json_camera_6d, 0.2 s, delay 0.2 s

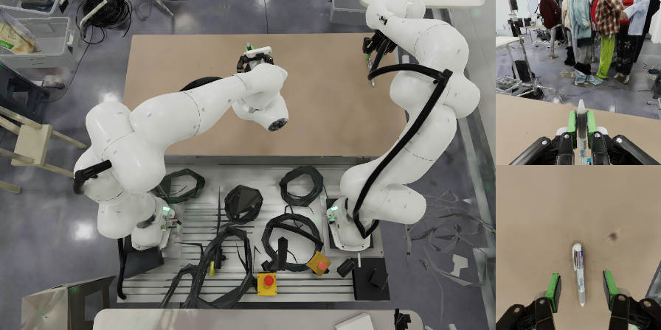R 544 -464 1307, 1 48 88, 100 -1 0, 48. L 5 -413 1092, -26 -85 46, 96 -25 7, 10. Camera 1150, -1 -31 -95
{"right": {"position": [0.544, -0.464, 1.307], "rotation": [-0.011, -0.878, 0.479, 1.000, -0.015, -0.004], "gripper": 0.048}, "left": {"position": [0.005, -0.413, 1.092], "rotation": [-0.056, -0.463, -0.885, 0.964, -0.255, 0.073], "gripper": 0.010}}

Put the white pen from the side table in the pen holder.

{"right": {"position": [0.541, -0.455, 1.329], "rotation": [-0.020, -0.882, 0.470, 1.000, -0.024, -0.001], "gripper": 0.035}, "left": {"position": [0.003, -0.397, 1.114], "rotation": [-0.056, -0.462, -0.885, 0.964, -0.257, 0.073], "gripper": 0.000}}
